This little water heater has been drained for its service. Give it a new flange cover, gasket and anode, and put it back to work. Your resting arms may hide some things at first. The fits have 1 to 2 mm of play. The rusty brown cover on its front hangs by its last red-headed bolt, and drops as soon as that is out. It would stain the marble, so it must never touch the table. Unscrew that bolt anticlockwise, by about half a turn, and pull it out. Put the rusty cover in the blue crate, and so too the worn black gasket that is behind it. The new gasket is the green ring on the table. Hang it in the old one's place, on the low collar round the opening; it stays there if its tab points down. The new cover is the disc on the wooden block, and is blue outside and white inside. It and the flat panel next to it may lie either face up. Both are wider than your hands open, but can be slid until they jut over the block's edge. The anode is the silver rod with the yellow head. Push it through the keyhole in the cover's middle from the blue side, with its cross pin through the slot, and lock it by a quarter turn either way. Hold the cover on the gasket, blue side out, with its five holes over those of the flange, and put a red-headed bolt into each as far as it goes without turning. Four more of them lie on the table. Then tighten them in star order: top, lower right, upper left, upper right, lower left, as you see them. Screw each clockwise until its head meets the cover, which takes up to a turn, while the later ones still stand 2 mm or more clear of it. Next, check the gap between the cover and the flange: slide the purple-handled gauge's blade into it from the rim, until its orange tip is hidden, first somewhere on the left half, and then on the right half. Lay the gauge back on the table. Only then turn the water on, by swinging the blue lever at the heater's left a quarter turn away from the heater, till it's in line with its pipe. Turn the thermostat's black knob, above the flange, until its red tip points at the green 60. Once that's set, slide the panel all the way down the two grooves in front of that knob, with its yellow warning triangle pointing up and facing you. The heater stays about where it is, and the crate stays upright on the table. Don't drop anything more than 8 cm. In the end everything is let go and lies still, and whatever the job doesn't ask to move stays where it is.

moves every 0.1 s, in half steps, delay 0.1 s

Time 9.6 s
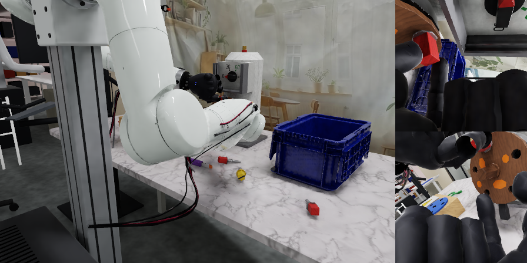C517 R522558475551491585580469448031e487532352 L522546499561558555579467448018e393501515

L498508507492494494516
L498504507500498500512
hold
hold
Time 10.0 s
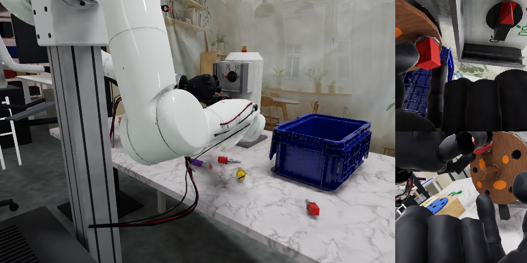C517 R522558475551491585580469448031e487532352 L522547500562557554578459454026e391505513

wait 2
L488492487
L476486471
L478490471522512526500
L485496481542526554500
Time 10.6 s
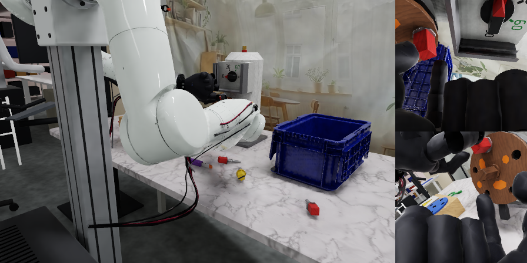C517 R522558475551491585580469448031e487532352 L519546497560558555580463452026e390503514

L499480499553530557500e541434530
L506480503555532558500e563436521
L509484497552532558500
L513482502553530557500
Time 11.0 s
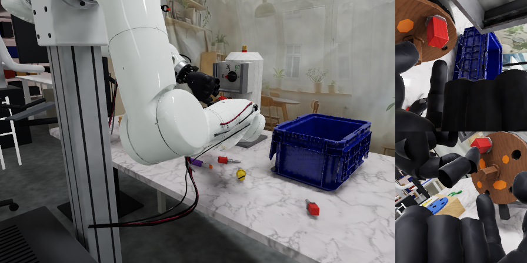C517 R522558475551491585580469448031e487532352 L517547496546561565571518432026e399491518

L510488502555530558500
L510490502554532561500
L510490502554532561500
L511490506556530560500
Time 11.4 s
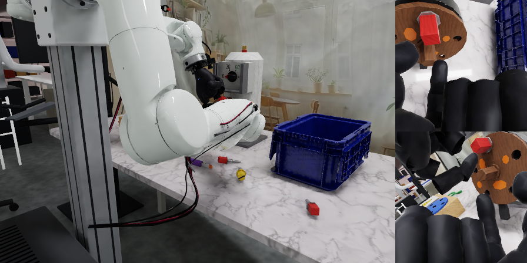C517 R522558475551491585580469448031e487532352 L517546496537553576536567436026e421475515

L508490506536518535500e586420436
L508492509515506510500e531460471
L502498511
hold
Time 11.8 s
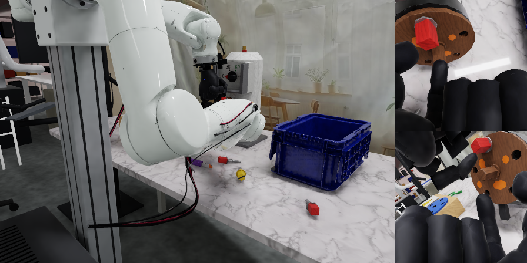C517 R522558475551491585580469448031e487532352 L518545496535545582514584448026e436462505

hold
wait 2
L508502509
L516506518504500502500
L519508523506500503500
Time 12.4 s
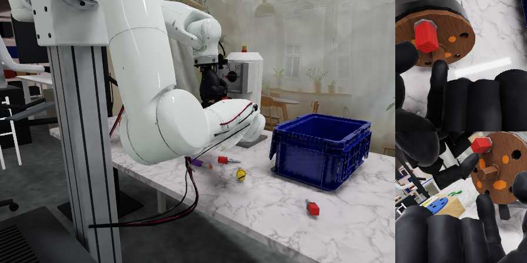C517 R522558475551491585580469448031e487532352 L519545497535545582513585448026e437461504

L520510522504502504500
L514506515503502503472e516488482
L505502506503500500472e507488490
L500500506501500499488
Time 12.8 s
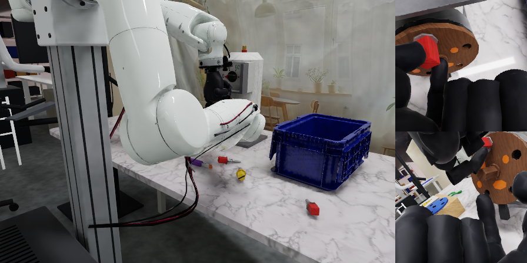C517 R522558475551491585580469448031e487532352 L523547500535544583511586450016e440461501

L500500506501500499488
L500500506501498499488
L500500503485490481490
L500500503469480461490
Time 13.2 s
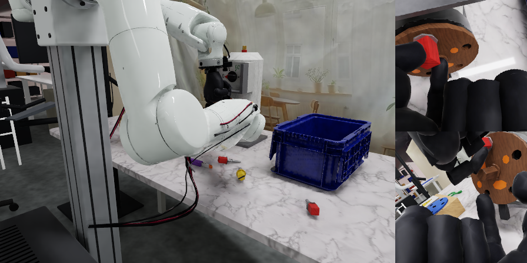C517 R522558475551491585580469448031e487532352 L523547500536544582513585449016e438461502

L498500504458478452490
L498500504459478450490e404554562
L498500504461476452490e408556548
L497500503462476453490
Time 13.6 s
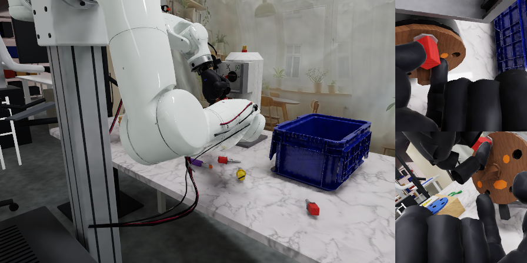C517 R522558475551491585580469448031e487532352 L523547500540553575546559434016e422471515

L497500503459476453490
L497500503458476452490
L496502504459476453490
L497502503459476453490
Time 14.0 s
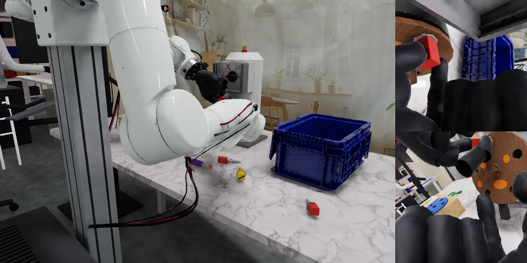C517 R522558475551491585580469448031e487532352 L523546499548559566570520431016e406483519

L497502503459476453490
L496502504461476455490
L496502504461476455490
L497502503459476453490
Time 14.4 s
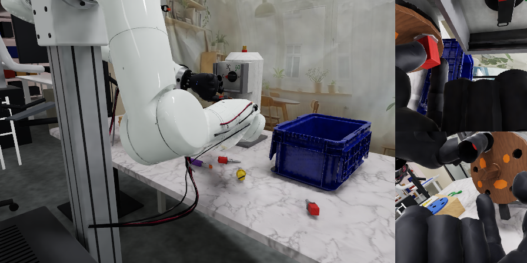C517 R522558475551491585580469448031e487532352 L523546499558558557579476444016e396496517

L497504503458476455490
L499504501459478456490
L499504501477486475490e494550467
L499506501493494493490e495524483
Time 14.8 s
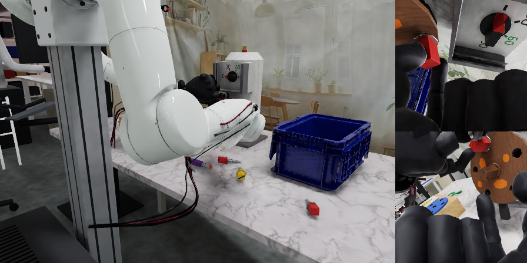C517 R522558475551491585580469448031e487532352 L522546499567553551573440466016e393507511

L500502503
L500502503
L498502504
L498502504
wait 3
R488496528
R477494554
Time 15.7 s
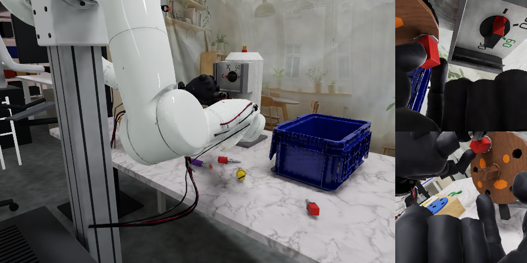C517 R522558476552491585580468448031e487532352 L522546499568552551572438468016e393510509

R476492550
R480494546
R483498549
R483494543
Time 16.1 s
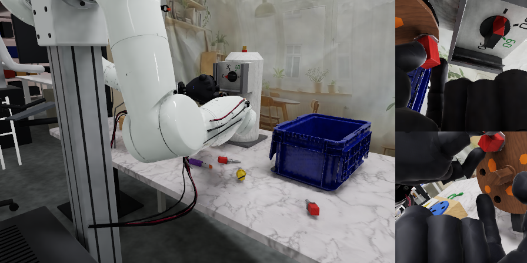C517 R518557486552491585580468448031e486535359 L522546499568552551572438468016e393510509

R496500534500498497500
R506504530
R509504527
R506502519
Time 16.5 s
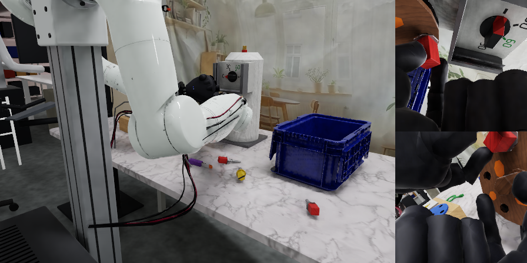C517 R517557492551490585580468449031e487536365 L522546499568553551572438468016e393510509

R507502513
R507502513
R508504514
R509504513
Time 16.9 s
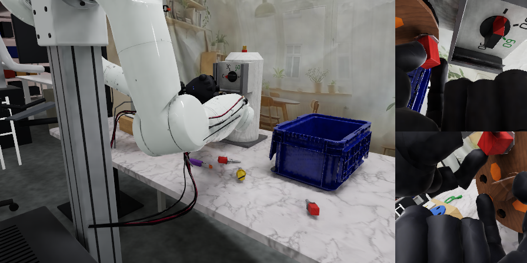C517 R519558495551490585580468449031e488536368 L522546499568553551572438468016e393510509

R508504512
R507502510
R503500506500500500471
R500500503500500500471
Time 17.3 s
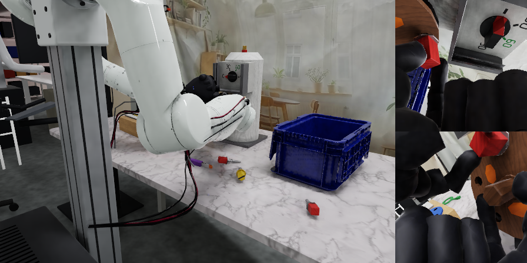C517 R521559497551490585580468449025e489536371 L522546499568553551572438468016e393510509

R499500501500500500485
R500500500500500500485
R500500500500500500485
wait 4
L496498498
L495496494
L490496490
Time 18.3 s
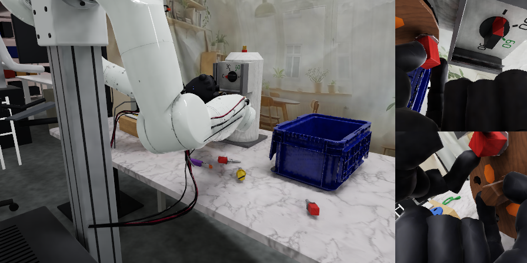C517 R520559497551490585580468449019e489536371 L522546500567553552572438469016e393510509

L500500500
L500500500500500500490
hold
hold
